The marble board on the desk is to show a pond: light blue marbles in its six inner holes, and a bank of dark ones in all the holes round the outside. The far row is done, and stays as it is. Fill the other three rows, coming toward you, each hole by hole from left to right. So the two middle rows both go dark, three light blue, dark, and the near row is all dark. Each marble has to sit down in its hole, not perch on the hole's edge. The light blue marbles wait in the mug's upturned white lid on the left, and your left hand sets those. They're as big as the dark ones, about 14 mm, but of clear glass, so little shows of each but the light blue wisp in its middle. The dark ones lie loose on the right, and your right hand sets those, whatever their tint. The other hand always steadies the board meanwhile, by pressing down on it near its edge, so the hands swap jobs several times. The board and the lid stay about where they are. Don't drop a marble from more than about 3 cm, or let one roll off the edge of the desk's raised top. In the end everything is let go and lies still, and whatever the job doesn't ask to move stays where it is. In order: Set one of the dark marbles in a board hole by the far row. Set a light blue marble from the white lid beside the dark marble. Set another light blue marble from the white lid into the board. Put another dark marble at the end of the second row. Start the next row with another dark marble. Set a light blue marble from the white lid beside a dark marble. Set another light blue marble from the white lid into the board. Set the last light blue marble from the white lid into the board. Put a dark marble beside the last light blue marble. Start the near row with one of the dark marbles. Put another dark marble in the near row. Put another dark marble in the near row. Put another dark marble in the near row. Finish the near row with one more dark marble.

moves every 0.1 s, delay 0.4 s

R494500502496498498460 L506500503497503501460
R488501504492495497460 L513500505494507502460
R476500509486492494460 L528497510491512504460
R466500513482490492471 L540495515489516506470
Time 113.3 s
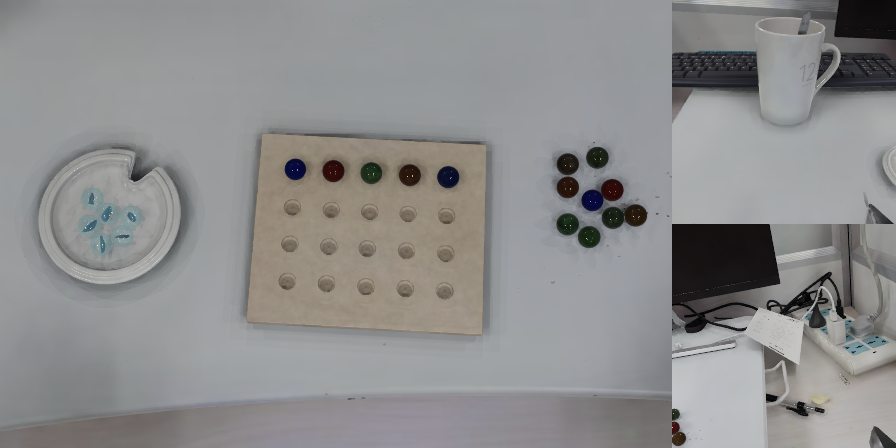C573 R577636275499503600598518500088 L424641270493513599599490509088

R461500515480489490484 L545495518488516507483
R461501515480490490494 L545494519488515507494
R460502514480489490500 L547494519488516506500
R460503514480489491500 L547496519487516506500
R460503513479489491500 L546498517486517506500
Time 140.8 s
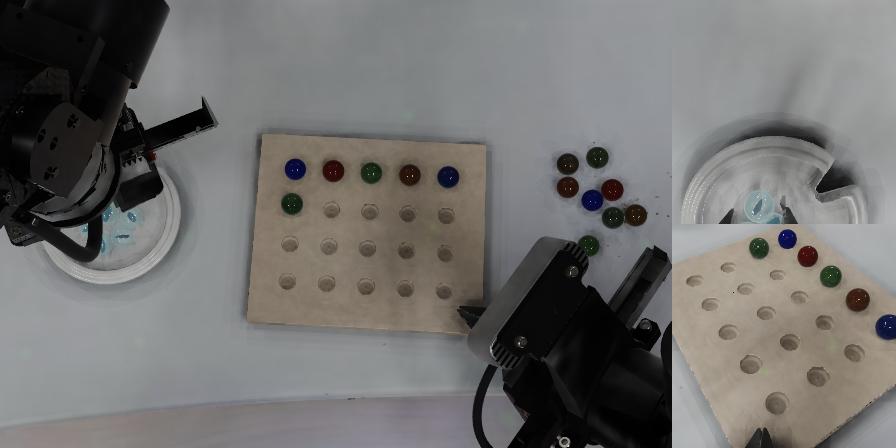C573 R518664289430548553560500580000 L460662306491597522592499539020

R502504499 L499505499
R502503499 L499505499
R501503498 L499505499
R501504498 L499505499
R501503498 L499503499
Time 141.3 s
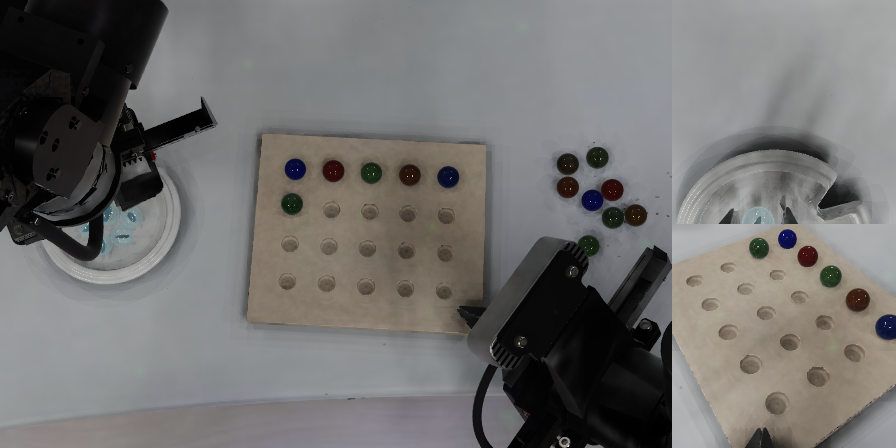C573 R518664289430548553560500580000 L460664307491597523592499539020

R501503498 L500502499
R501504498
R501503499
R501503499
R502504498
R501503498 L500500499499500500489
R501503498 L500500500500500500489
R502504499 L500500500500500500493
R502504499
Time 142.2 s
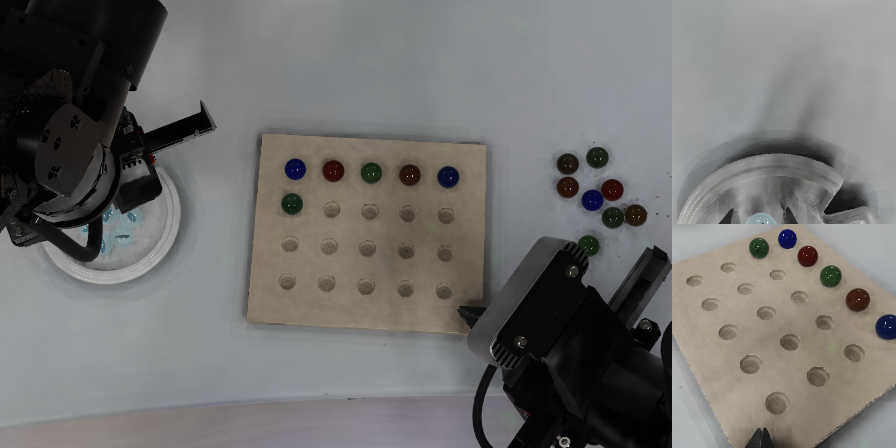C573 R518664289430548553560500580000 L460665307491597522592500538020

R501503498
R501503498
R501504498 L500492500500500500506
R501504498 L500484500
R501503498 L507482499501503500500
R501503498 L513484497503507500500
R501504498 L530490497505512501500
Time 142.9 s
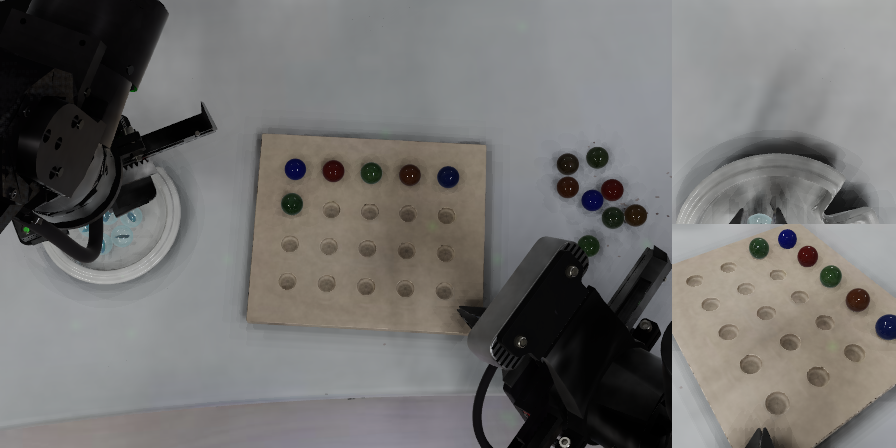C573 R518664289430548553560500580000 L460665307491597521592500538012

R501504498 L543494498507515501500
R501503499 L551496499508517501500
R502503499 L551498501508516501500
R502504499 L549498502508515501500
R501504498 L550498501508515501500
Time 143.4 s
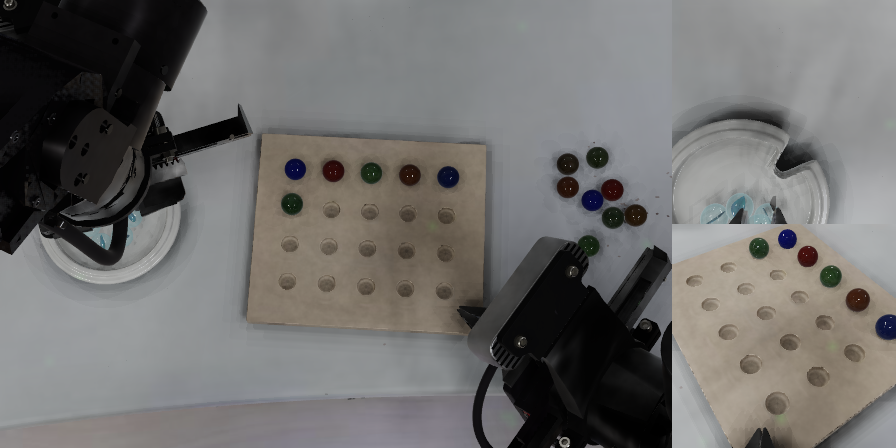C573 R518664289430548553560500580000 L471659305494596527597499525012

R500503498 L539503503508515501500
R501503498 L528508504508515501500
R501503498 L514510504507510501500
R501503498 L506510503505506501500
R502503499 L504506502503503501500
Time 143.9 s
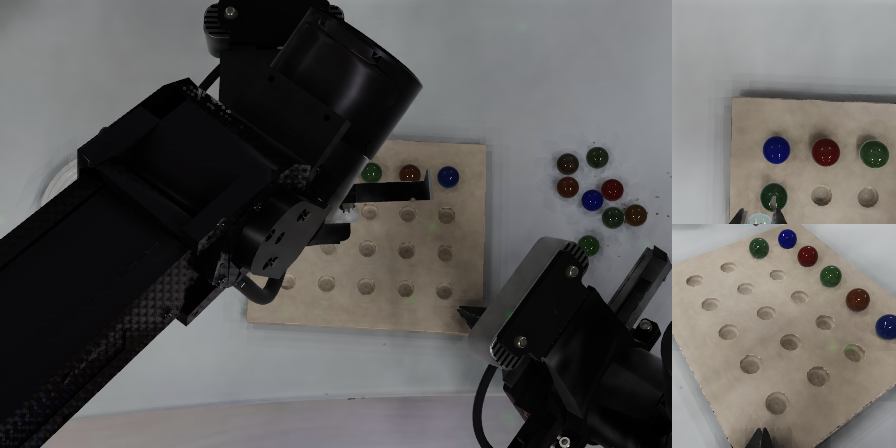C573 R518664289430548553560500580000 L495660304503593537600498498012

R502504499 L503502502
R501503498 L501501502
R501503498
R501504498
R501503498
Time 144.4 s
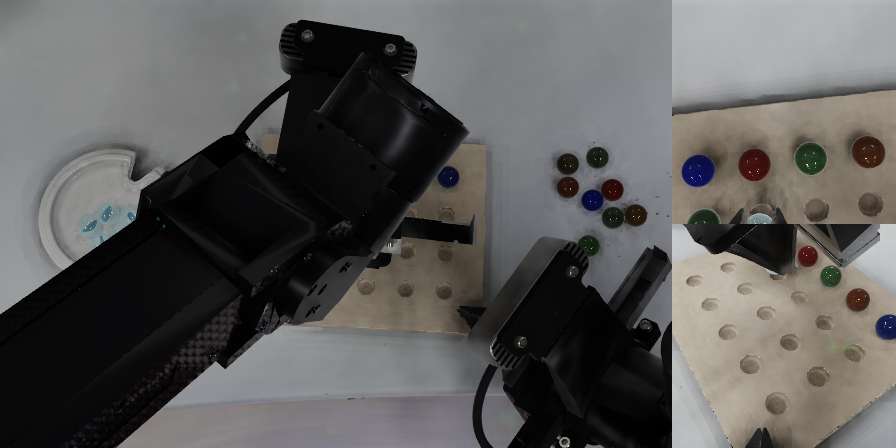C573 R518664289430548553560500580000 L498664305506591541599499488012

R501503499
R501503499
R501503498
R501503498
R502503499
R502504499 L500500500500500500514
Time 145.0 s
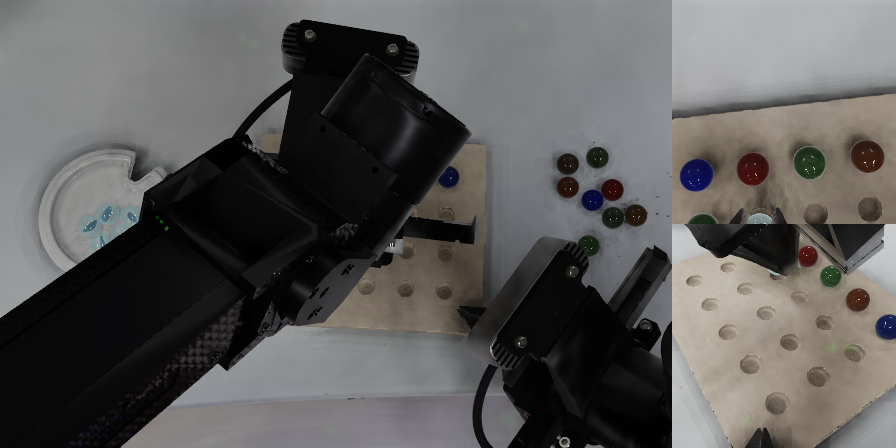C573 R518664289430548553560500580000 L498664305505591542599500488012

R501504498 L500500500500500500509
R501503498
R501503498
R501503498
R501503499
R502504499 L500492499
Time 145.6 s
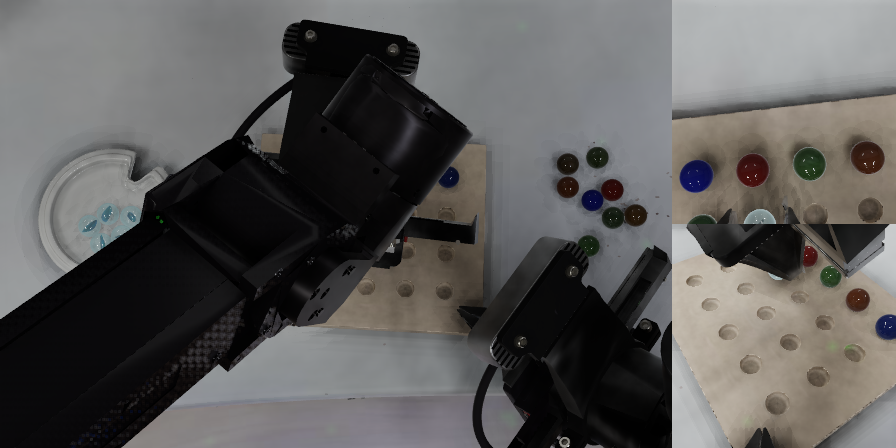C573 R518664289430548553560500580000 L498664305505590542599500488022

R501503498 L500484499
R501503498 L496481498499505500500
R501503498 L491483498498510501500
R501503498 L481489497496517502500
R501504499 L471495497494522503500
R502504499 L464497496494525504500
R501503498 L463498495494526503500
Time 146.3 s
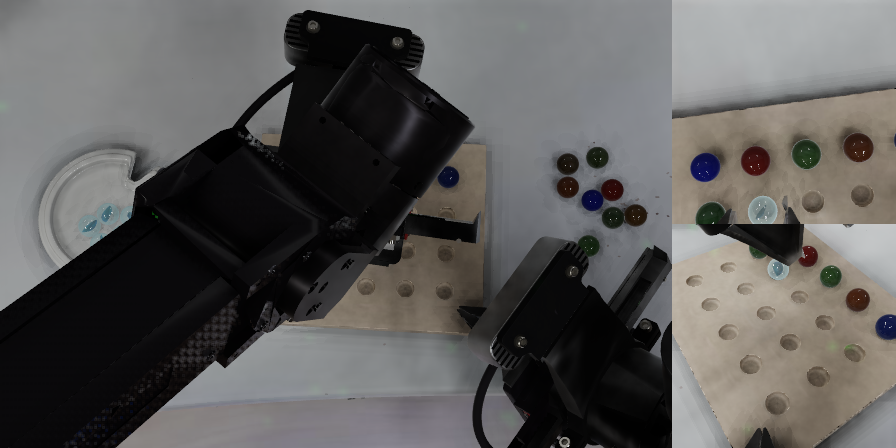C573 R518664289430548553560500580000 L497659305507591541598501482022

R501503498 L464498494494527503500
R501504498 L464498494494527503500
R501503498 L465498493494527503500
R501503499 L466498493493527503500
R502504499 L476498493494523502500
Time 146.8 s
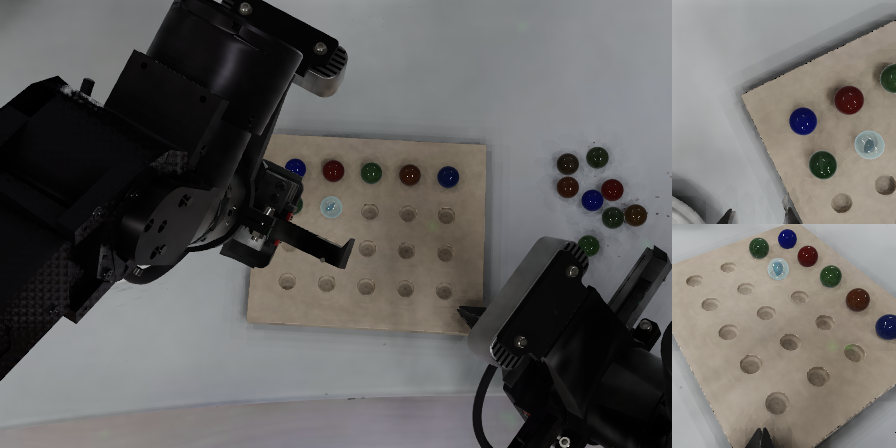C573 R518664289430548553560500580000 L480659304514595529586503449022

R502503499 L485497494496518501500
R501503498 L495499495497511499500
R501503498 L500499496498505498500
R501503498 L502499497498501498500
R501503498 L502499498
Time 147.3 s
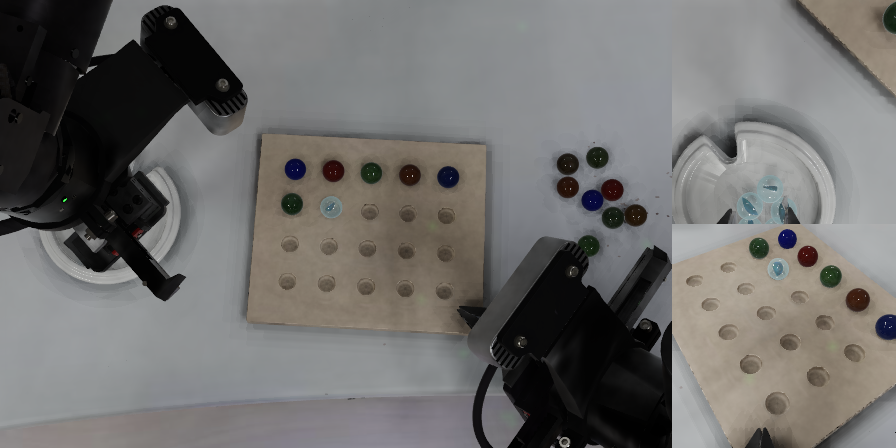C573 R518664289430548553560500580000 L465658303516597516563503422022

R501503498 L502499498
R501503498 L502498498
R501504498 L502499498
R501504498
R501503498
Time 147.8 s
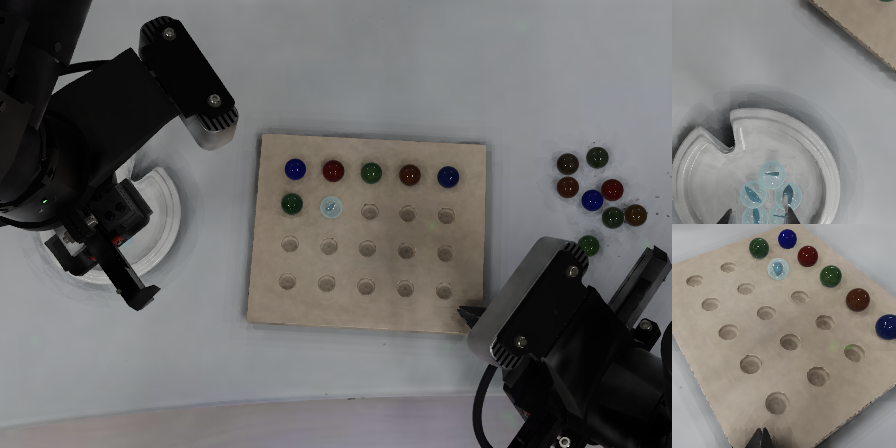C573 R518664289430548553560500580000 L464658302517598514560502420022

R501503498
R501503498
R502504499 L502505502
R502504499 L504511503
R501503498 L505515504
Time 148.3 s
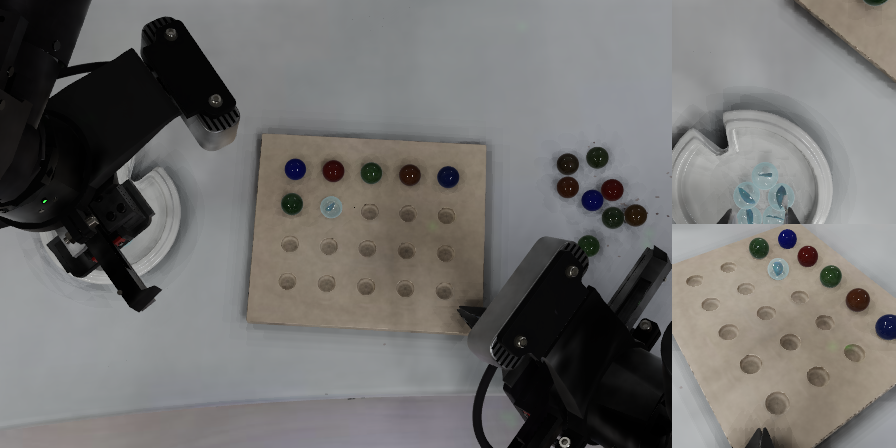C573 R518664289430548553560500580000 L465658302518597514560500420022

R500503498 L505515504
R501504498 L504511503
R501504498 L503508503
R501503499 L502505502
R502503499 L501504501
R501504499 L501503500
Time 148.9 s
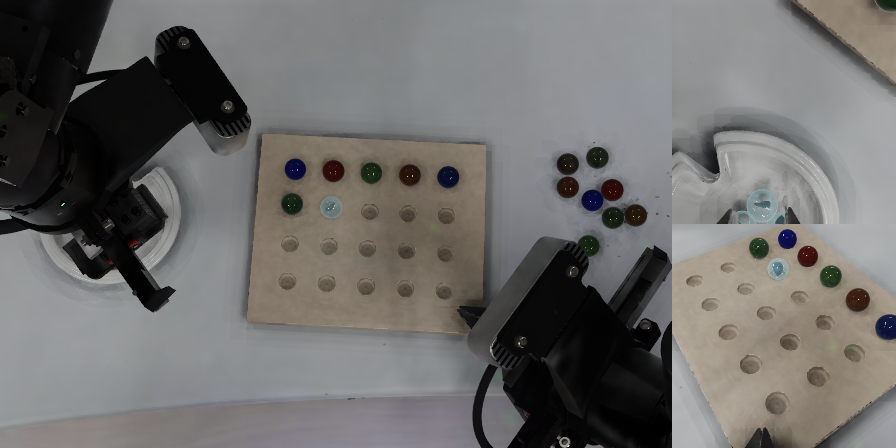C573 R518664289430548553560500580000 L466663303518598513560500420022

R501503498 L501502501
R501503498
R501504498
R501504498
R501503499
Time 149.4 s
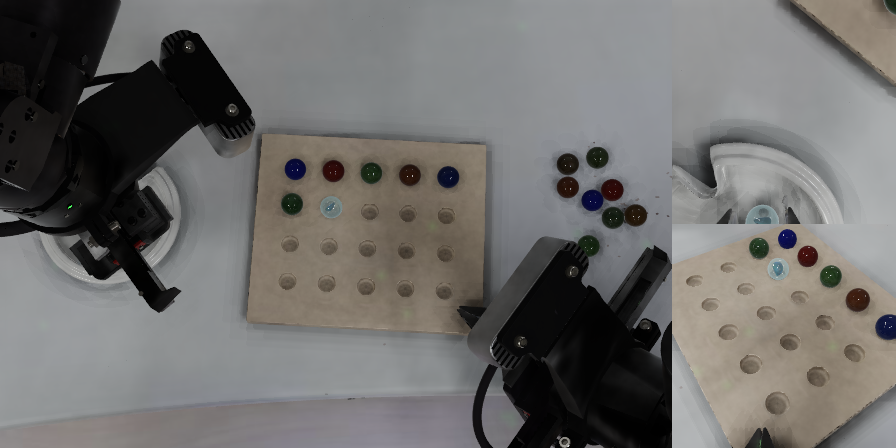C573 R518664289430548553560500580000 L466665303518597513560500420022

R501503499
R501504498
R501503498
R502503499 L500500499500501500487
R502504499 L500500500500501500487
R501504498 L500500500500500500493
R501503498
R501503498
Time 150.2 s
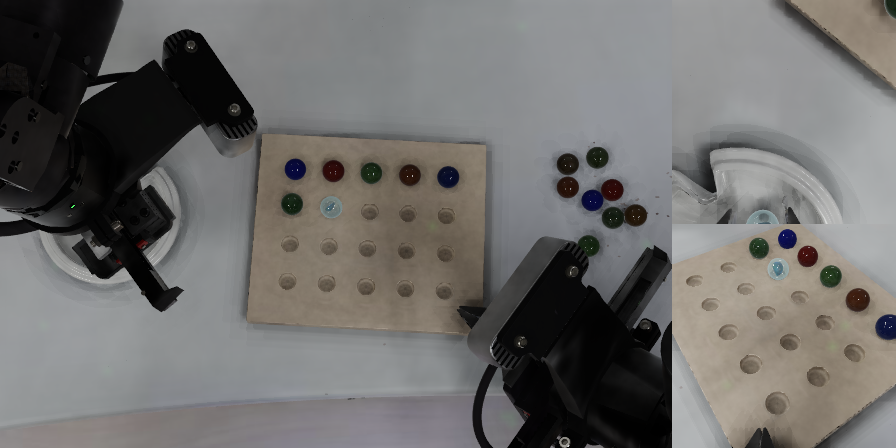C573 R518664289430548553560500580000 L467665304518597513560500420016

R501504498
R501504498 L500492500500500500506
R501503498 L500484500
R501503498 L506482499501500499500
R501503499 L511484498502500498500
R502503499 L528490499503499496500
R502504498 L542494500503498495500
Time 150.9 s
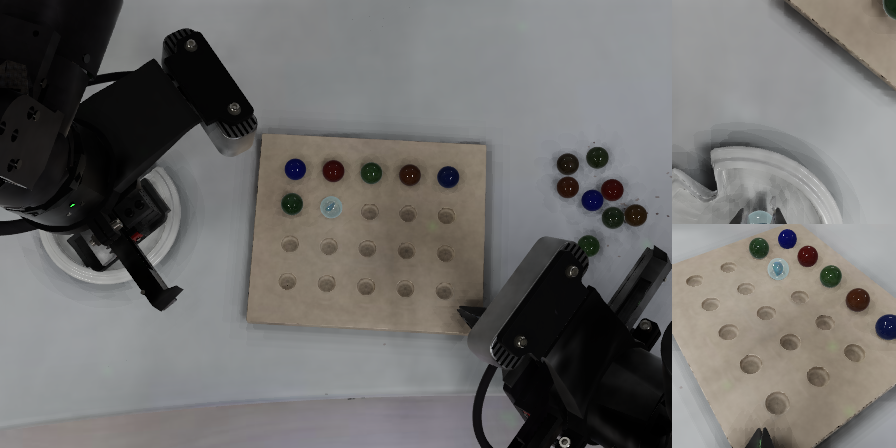C573 R518664289430548553560500580000 L467664304518597513560500420012

R501503498 L551496501504498494500
R501503498 L551498502504498494500
R501504498 L550498503505497494500
R501503498 L550498504505497494500
R501503498 L539504505505496494500
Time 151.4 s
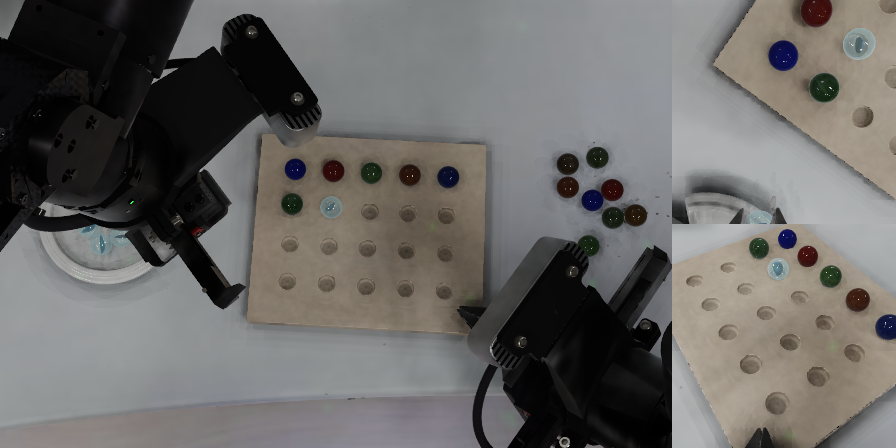C573 R518664289430548553560500580000 L482659303523596517559500419012

R501504498 L527509507504496494500
R501503499 L513510506503497496500
R502503499 L506510503502498498500
R502504499 L504506500
R501503498 L503504501
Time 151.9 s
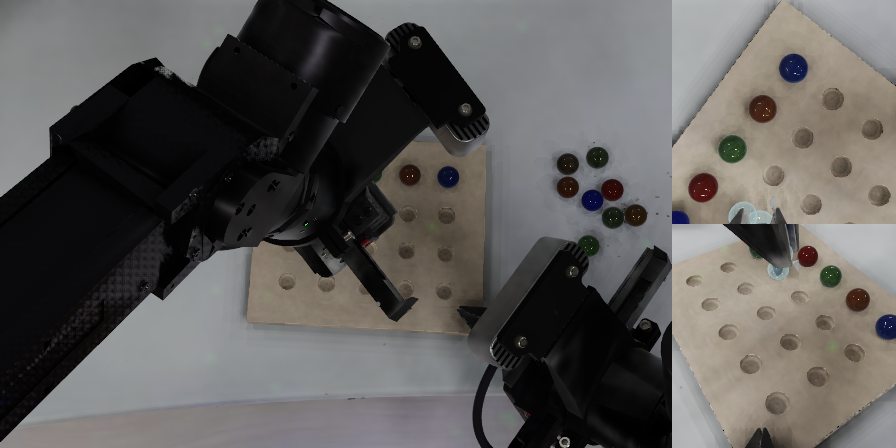C573 R518664289430548553560500580000 L503661304532592524561500421012

R500503498 L501502502
R501503498
R501504498
R501503498
R501503499
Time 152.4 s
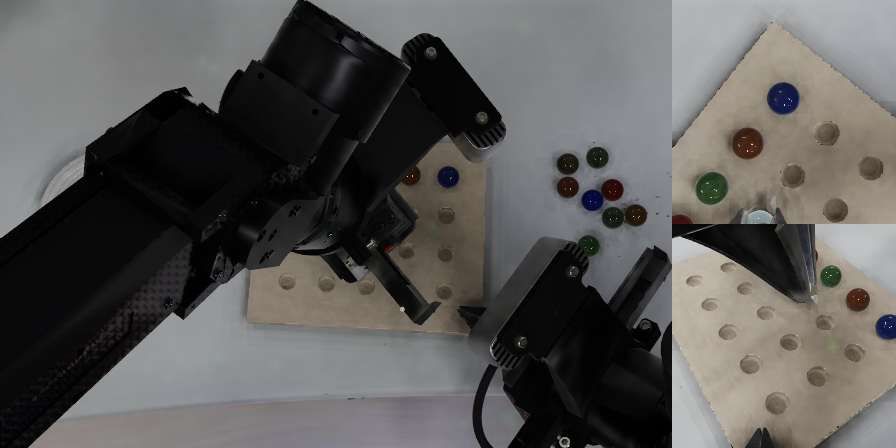C573 R518664289430548553560500580000 L504664304533591525562500421012

R502504499
R501504498
R501503498
R501503499 L500500500500500500514
R501504499 L500500500500500500509
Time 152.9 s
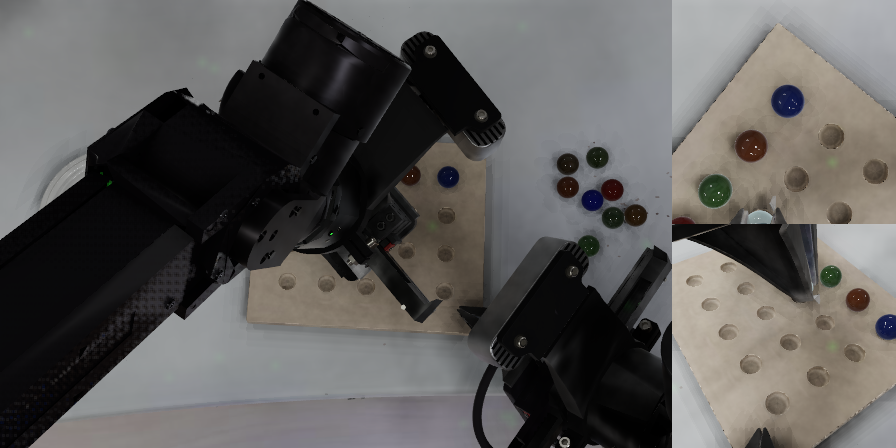C573 R518664289430548553560500580000 L504664305533591526562500422012

R501503498
R501503498
R502504499
R502503499
R501503498 L499492499
R501504498 L499484499
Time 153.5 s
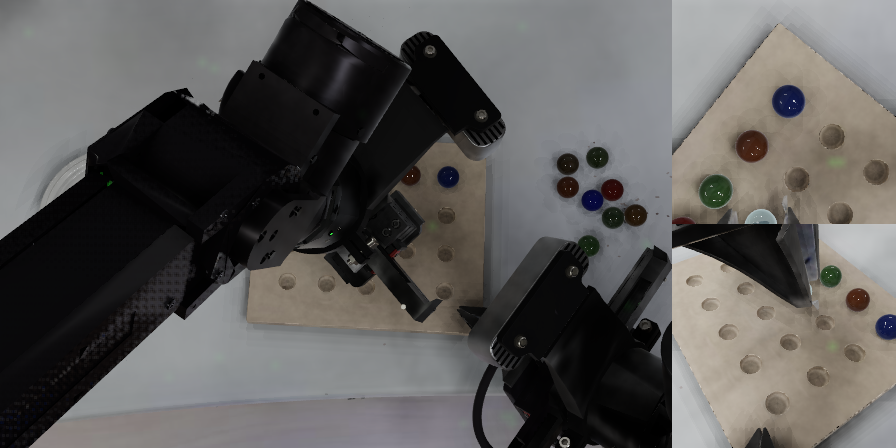C573 R518664289430548553560500580000 L504664305533591526562500422022

R501503498 L493481498500505500500
R501503498 L488481498501510500500
R501504498 L472488498501518500500
R501503498 L458494498500523500500
R501503498 L448497496500526500500
R501504498 L447497493500528500500
R501503499 L448497492500529499500
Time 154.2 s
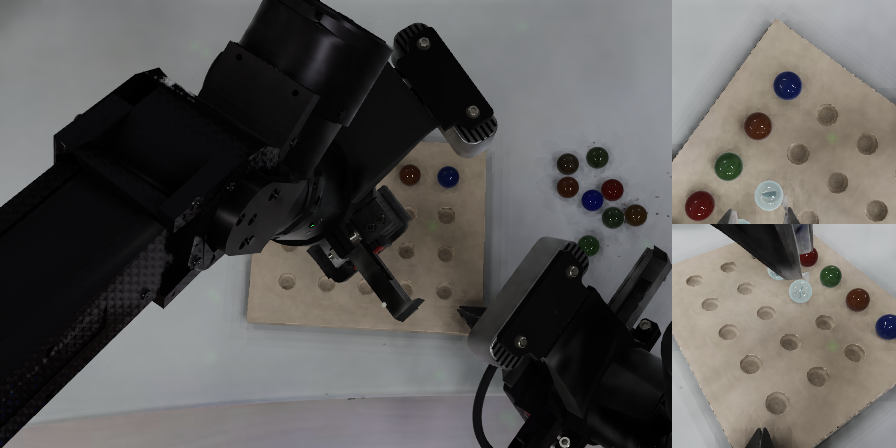C573 R518664289430548553560500580000 L500659304535591523554501416022

R501503499 L448497492500529499500
R501504498 L449498491500529499500
R501503498 L451497492500529499500
R501503499 L466498492499524499500
R502504499 L478498492498519498500
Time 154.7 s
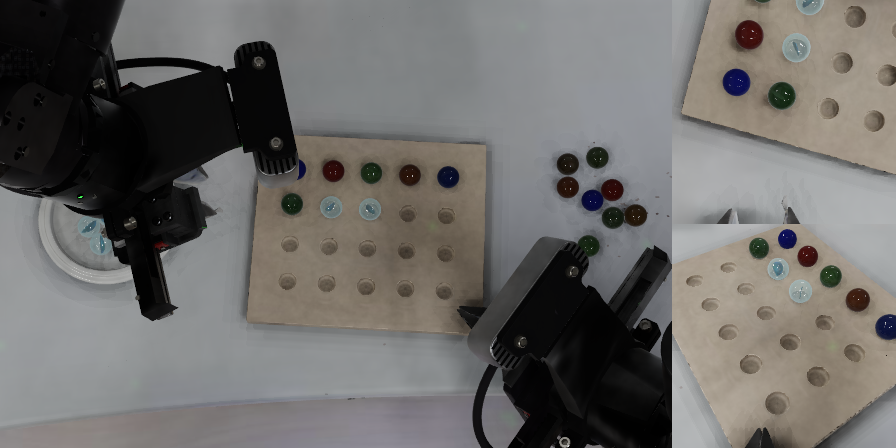C573 R518664289430548553560500580000 L475659304540591509522500402022

R501503498 L493497493499512497500
R501503498 L499498494499506498500
R501504499 L502498495499502498500
R501503499 L503498495
R501503499 L502497496
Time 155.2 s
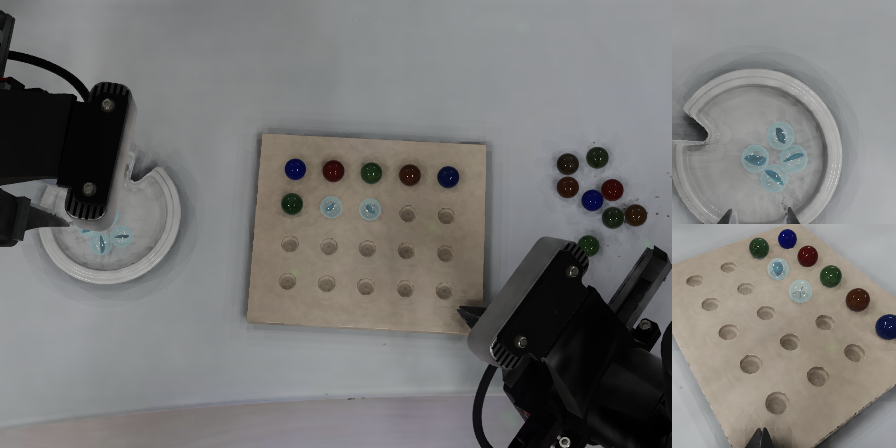C573 R518664289430548553560500580000 L456659303540592496487501401022

R501504498 L502497497
R501503499 L502497497
R501503499 L501497499
R502503499 L500498499
R501503499
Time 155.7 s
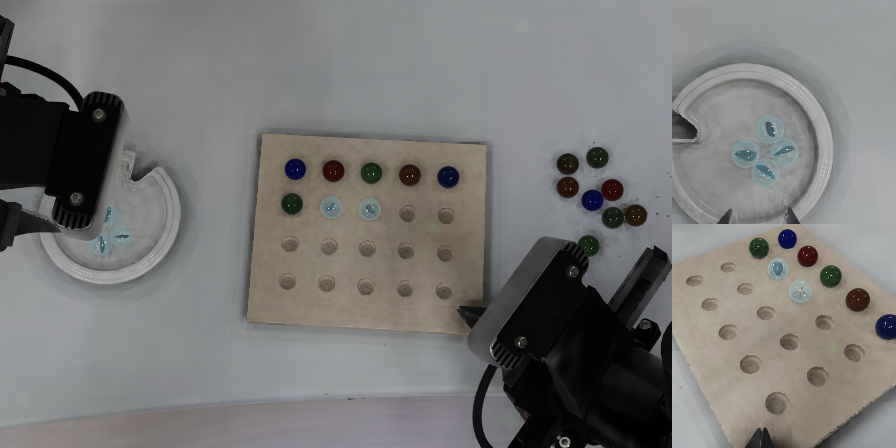C573 R518664289430548553560500580000 L456659302541591495485501401022

R501503498
R501503498
R501503498
R501503498 L502506500
R501503499 L504512500
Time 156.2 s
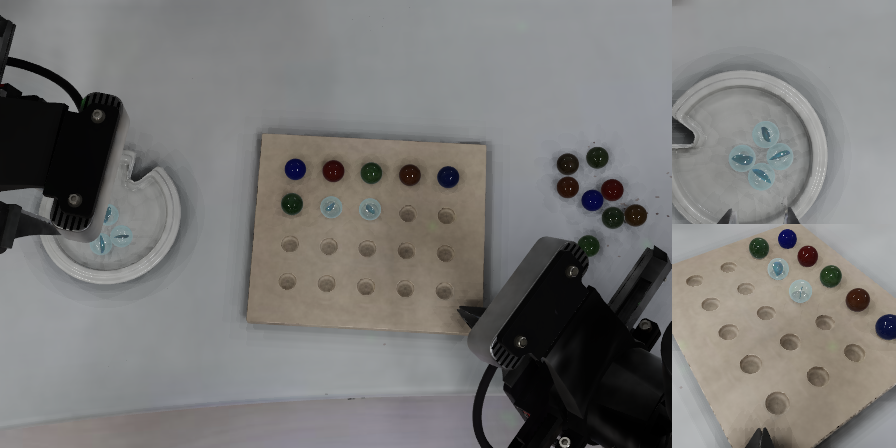C573 R518664289430548553560500580000 L457658302542591494485500401022

R501504499 L506514501
R501503498 L507514501
R501503498 L505513501
R502504499 L504511501
R502504499 L503508501
R501503498 L502506501
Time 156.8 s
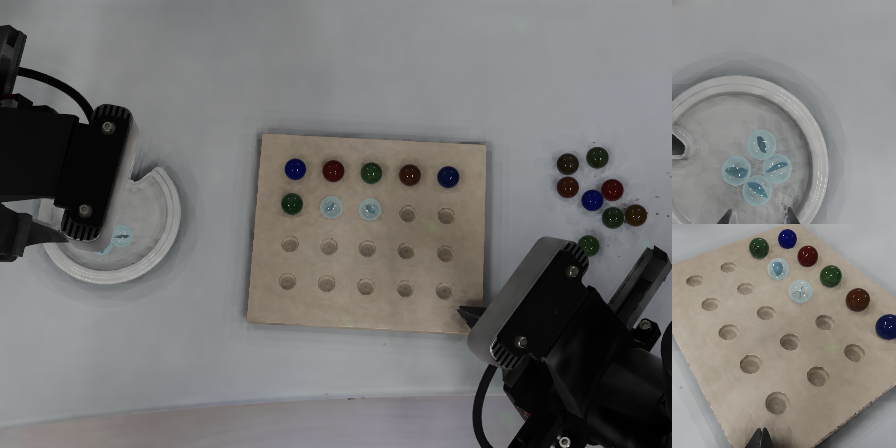C573 R518664289430548553560500580000 L458662301542591494484501401022

R501503498 L501505501
R501504498 L501505501
R501504498 L501504501
R501503498 L501504500
R501503499 L501503500
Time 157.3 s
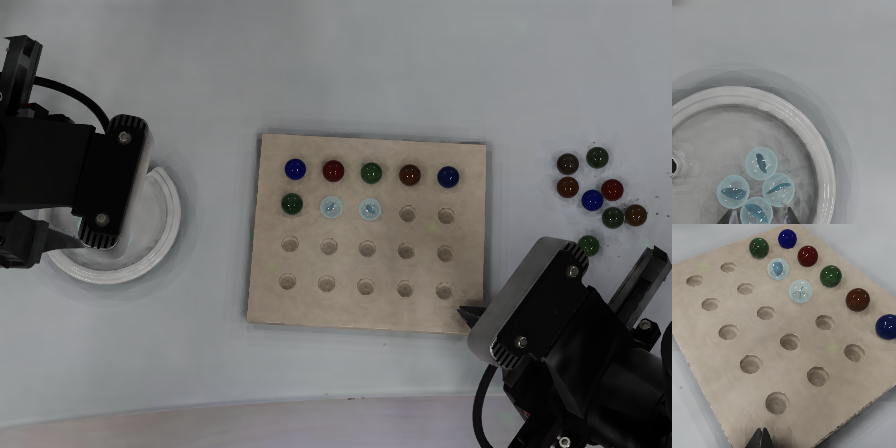C573 R518664289430548553560500580000 L459664301542591495485501401022

R502503499
R501503498
R501503498
R501504498
R501503498 L499500500499500500487
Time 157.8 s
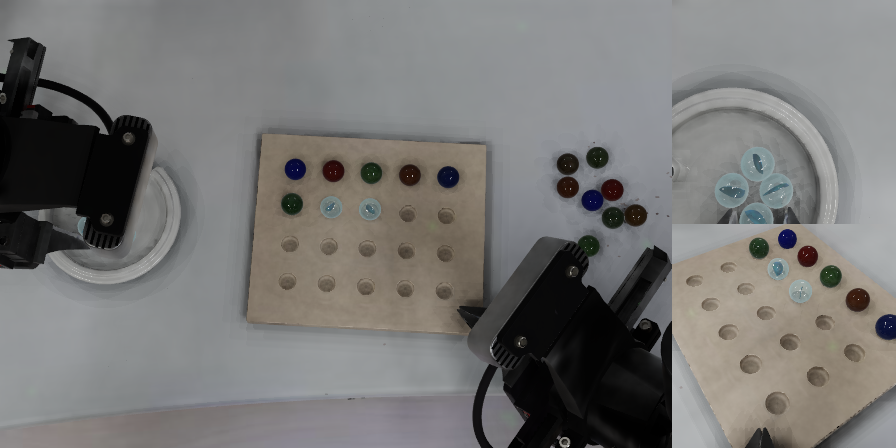C573 R518664289430548553560500580000 L459665301542591494485501401022

R501503499 L499500500499500500487
R502504499 L499499500500500500493
R501503499
R501503498
R501503498
R501504498 L500491500500500500506
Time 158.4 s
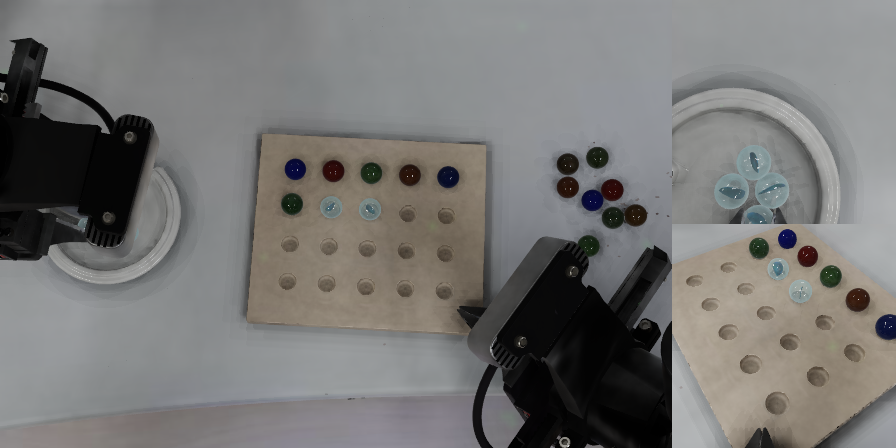C573 R518664289430548553560500580000 L459665301542591494485500401012

R501503498 L500484500
R501503499 L506482500500499499500
R502504499 L513485499500497498500
R501503498 L532491499500495497500
R501503498 L547495501500493496500
R501504498 L556497503500492495500
R501504498 L556497504500490495500
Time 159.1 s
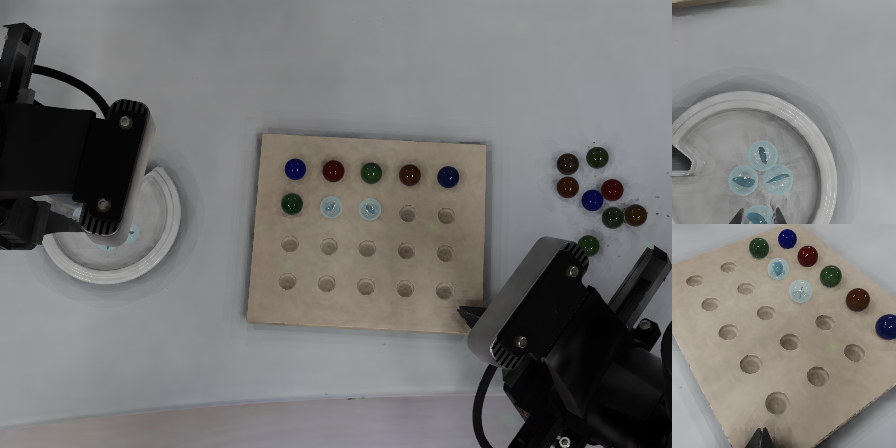C573 R518664289430548553560500580000 L461660302542591494486500401012

R502504499 L555499504500490495500
R502503499 L556499505500490495500
R501503498 L556499506500490495500
R501504498 L555500506500490495500
R501503498 L542505507501490496500
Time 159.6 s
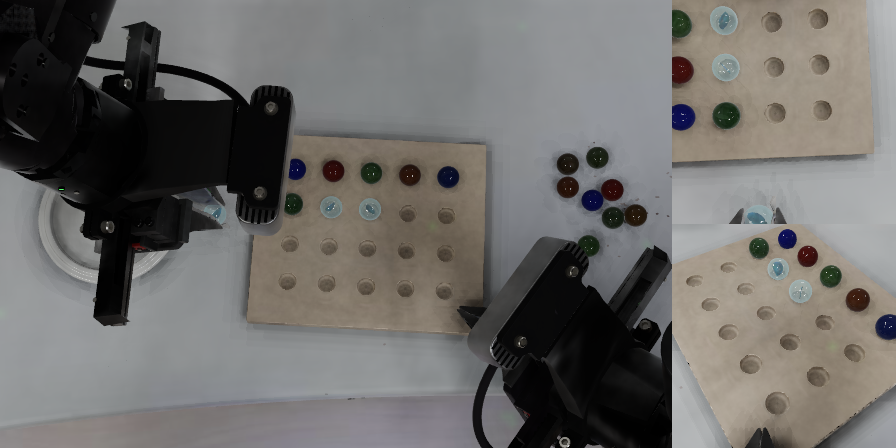C573 R518664289430548553560500580000 L483659301547588498495500400012

R501503498 L530510508501489497500
R501504498 L516512507501492498500
R501503498 L507512504501495499500
R501503498 L503508503
R501504498 L503505503
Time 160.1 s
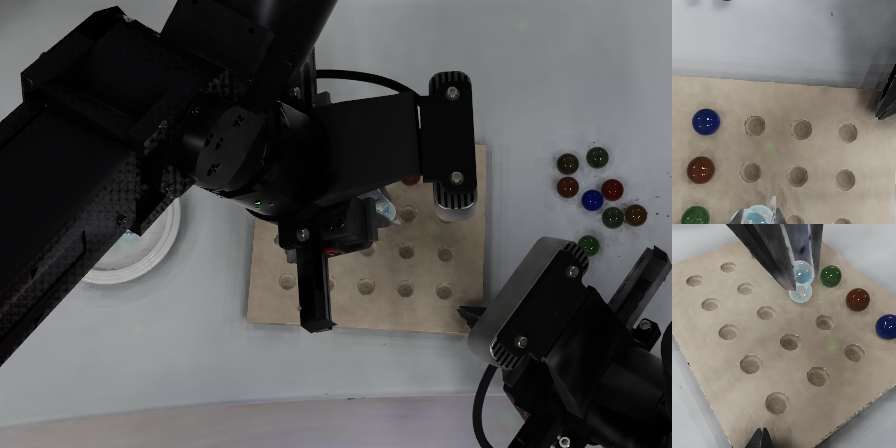C573 R518664289430548553560500580000 L507660302553585504508499400012

R501504499 L503503503
R502503499 L502503502
R502503499 L502502502
R501504498 L501501502
R501503498 L501501502
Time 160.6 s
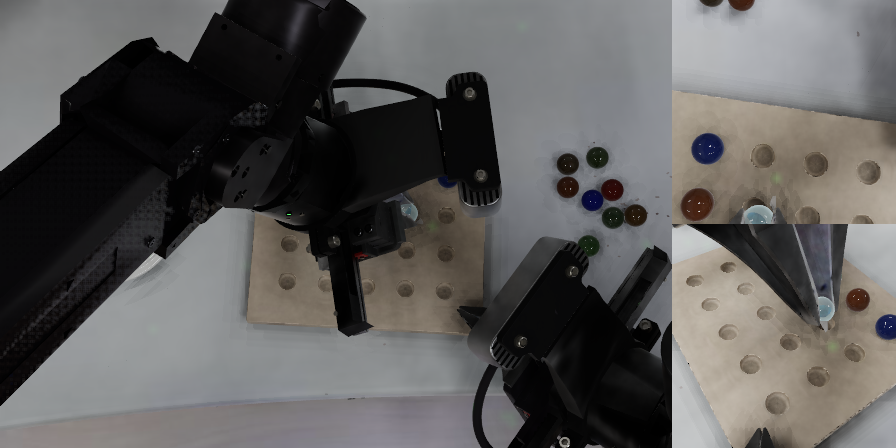C573 R518664289430548553560500580000 L509664303554584507514499401012

R501503498 L501501503
R501504498 L501501502
R501503498
R501503498
R501504498
R501504499
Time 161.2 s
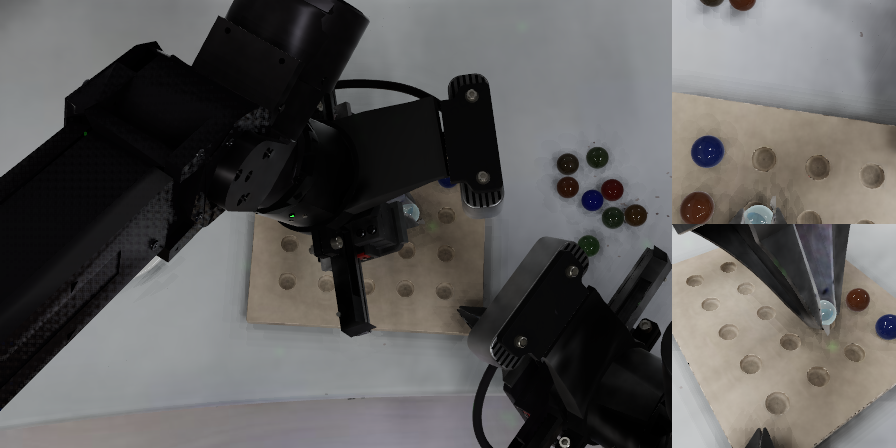C573 R518664289430548553560500580000 L510664303554584507514500401012

R501503499 L500500500500500500514
R501503498 L500500500500500500509
R501504498
R501503499
R502503499
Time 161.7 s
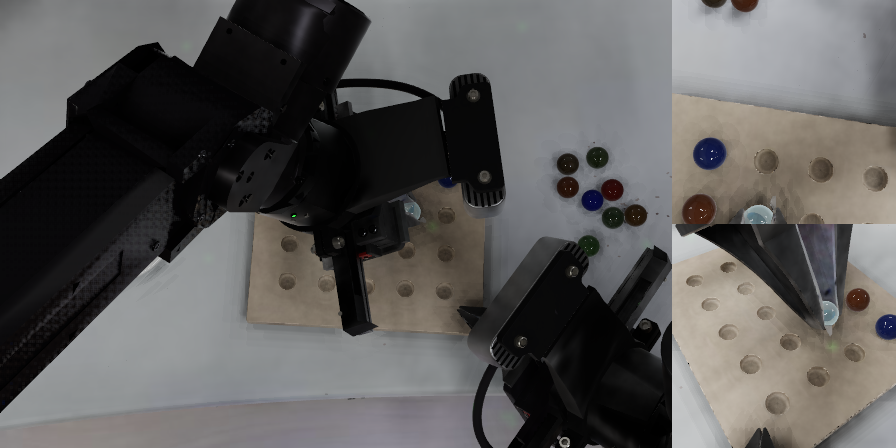C573 R518664289430548553560500580000 L510664303554584508514500401017

R502503499
R501503498 L499491500
R501504498 L498483500
R501503498 L490481504501499495500
R501503498 L483482508502497490500
R502493497 L466488521504495483478
R503482497 L454493531505494478478
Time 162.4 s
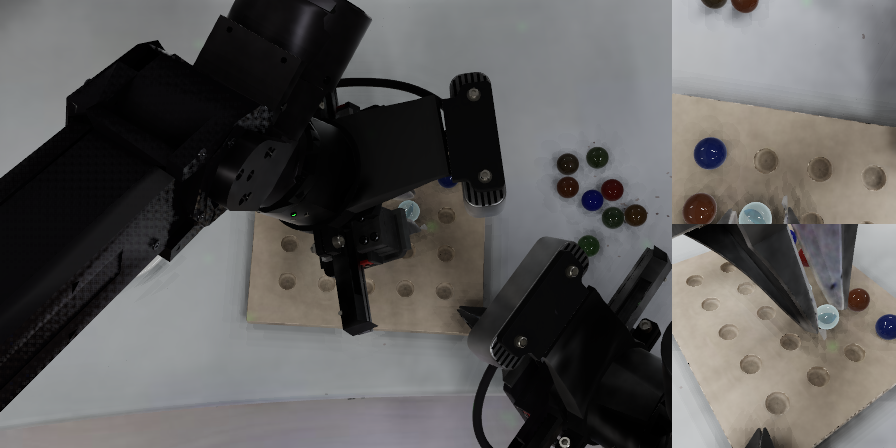C573 R518664289430548553560500580000 L510663303553584508514500401022

R506478500498497496521 L458502530506494476491
R506474506499493494521 L469507523507495476500
R516478515498488489514 L489507511507499482500
R527486520495484485500 L499505506505500488500
R536492523494483482500 L504503502503501493500
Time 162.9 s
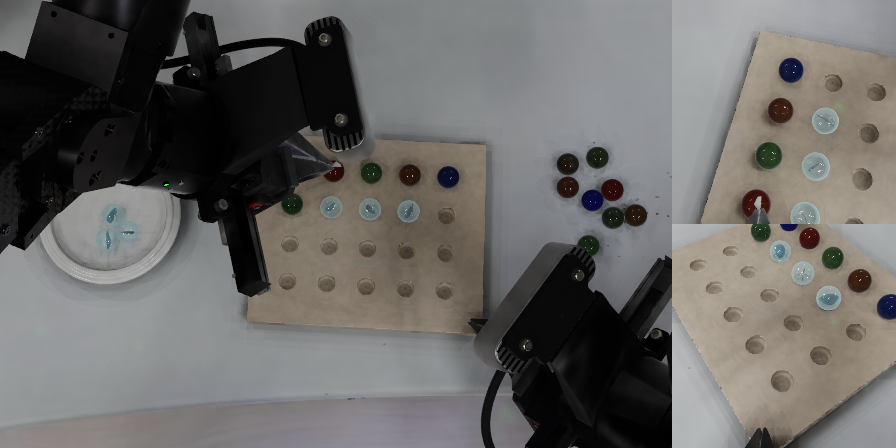C573 R521664287434556550561502579006 L491662313570569518526498403000

R538495522494481482500 L502504501
R538494522494481482500 L500504500
R537493523494481483500 L499505499
R527493518496484486500 L498504499
R518494513498487489500 L498504498
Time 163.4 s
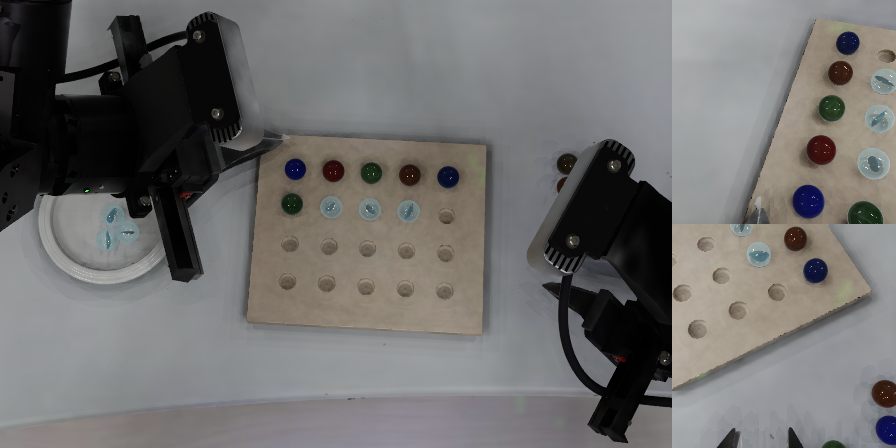C573 R534661295443576531549500587020 L489665316581554523527501404000

R507493510502492495500 L498504498
R500492509505496499500 L498504498
R496492510506498502500 L498504499
R496491511506498502500 L498504499
R496491511506498502500 L499504498
